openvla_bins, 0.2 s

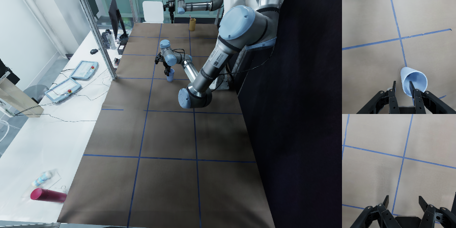R 11 -1123 1783, 2 55 84, -15 -83 54, 88. L -23 -376 1353, 6 45 89, 26 -87 42, 42. Camera 1013, -1 -57 -82

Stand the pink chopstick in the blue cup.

128 128 128 128 128 128 255 127 125 93 128 128 128 130
